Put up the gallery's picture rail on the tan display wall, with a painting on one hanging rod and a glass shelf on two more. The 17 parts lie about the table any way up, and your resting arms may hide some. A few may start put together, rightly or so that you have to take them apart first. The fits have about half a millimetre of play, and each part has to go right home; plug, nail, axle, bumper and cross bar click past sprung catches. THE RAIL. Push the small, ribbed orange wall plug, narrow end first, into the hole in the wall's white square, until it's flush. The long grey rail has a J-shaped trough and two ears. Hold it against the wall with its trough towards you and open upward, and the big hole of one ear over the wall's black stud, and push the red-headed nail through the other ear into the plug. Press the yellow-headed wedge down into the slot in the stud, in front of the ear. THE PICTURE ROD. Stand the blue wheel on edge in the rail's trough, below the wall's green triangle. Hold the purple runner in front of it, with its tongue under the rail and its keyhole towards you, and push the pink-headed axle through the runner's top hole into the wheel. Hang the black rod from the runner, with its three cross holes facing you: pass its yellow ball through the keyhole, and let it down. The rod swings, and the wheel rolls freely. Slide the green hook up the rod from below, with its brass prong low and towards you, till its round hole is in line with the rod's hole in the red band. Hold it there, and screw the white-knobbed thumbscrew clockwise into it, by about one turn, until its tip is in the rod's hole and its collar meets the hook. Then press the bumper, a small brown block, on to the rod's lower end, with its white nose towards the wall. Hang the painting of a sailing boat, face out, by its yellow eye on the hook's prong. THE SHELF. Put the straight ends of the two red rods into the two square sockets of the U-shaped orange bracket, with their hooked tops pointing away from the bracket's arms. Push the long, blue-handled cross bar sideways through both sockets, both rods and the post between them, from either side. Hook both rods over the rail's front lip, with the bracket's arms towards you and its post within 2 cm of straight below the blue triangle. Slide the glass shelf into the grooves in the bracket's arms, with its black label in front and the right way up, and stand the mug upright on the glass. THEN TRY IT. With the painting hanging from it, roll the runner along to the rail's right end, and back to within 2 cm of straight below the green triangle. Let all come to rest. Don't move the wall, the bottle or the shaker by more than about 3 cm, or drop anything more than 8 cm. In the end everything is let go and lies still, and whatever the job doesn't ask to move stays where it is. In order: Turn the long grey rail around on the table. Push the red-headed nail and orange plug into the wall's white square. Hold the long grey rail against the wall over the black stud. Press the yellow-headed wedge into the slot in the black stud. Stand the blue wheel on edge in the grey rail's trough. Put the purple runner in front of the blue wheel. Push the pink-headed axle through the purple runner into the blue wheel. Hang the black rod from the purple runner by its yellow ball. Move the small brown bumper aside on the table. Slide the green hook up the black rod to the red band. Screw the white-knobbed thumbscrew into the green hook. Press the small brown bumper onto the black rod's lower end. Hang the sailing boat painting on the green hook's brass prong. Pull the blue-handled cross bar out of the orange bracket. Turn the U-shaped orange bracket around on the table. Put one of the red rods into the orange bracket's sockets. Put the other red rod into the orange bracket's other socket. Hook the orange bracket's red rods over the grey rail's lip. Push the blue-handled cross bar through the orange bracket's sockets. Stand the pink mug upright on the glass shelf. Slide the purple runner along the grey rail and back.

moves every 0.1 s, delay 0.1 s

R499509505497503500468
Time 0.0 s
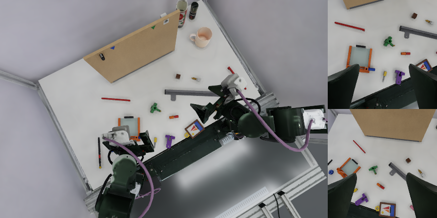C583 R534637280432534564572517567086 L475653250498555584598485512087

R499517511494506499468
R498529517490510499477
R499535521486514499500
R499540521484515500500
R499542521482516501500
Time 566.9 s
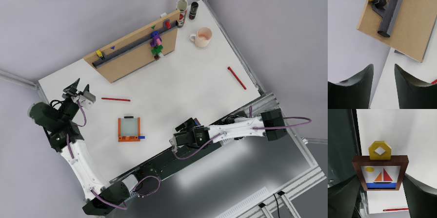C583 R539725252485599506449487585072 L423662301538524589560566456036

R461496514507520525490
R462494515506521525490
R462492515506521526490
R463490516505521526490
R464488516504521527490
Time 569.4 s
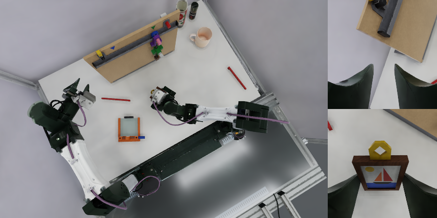C583 R495719300433541562559477578072 L423662301538524589560566456036

R500492547507514522490
R502491545507513522490
R508491545508514522490
R512489545508514522490
R513488542508513521490
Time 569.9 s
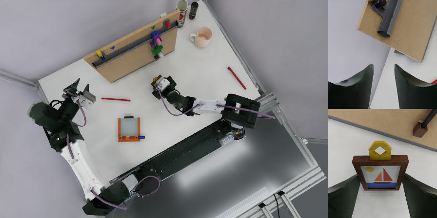C583 R496720316438526574573485566072 L423662301538524589560566456036

R516487542509513520490
R516487539509512519490
R516488534508510518490
R512489522507507514490
R509490518506506512490
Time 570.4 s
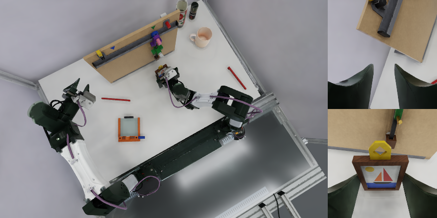C583 R501719332447512584584493554072 L423662301538524589560566456036

R506491515506504511490
R506494516505504509490
R507494517505504509490
R504491514505503508490
R499488511505502509490
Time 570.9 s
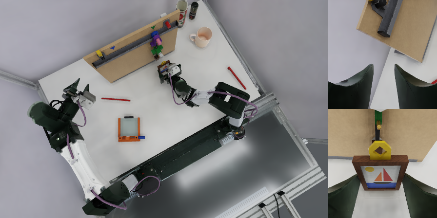C583 R504719337451508587587496550072 L423662301538524589560566456036

R496488511505501508490
R495489511505501508490
R495490512504501507490
R496492509504500506490
R496492506504500506490
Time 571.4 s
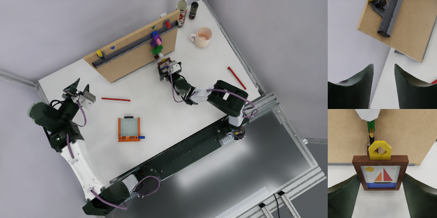C583 R504718341453505588588498548072 L423662301538524589560566456036

R497493503504499505490
R498494502503499505490
R498493502503499505490
R498493502504499505490
R498493501503500505490
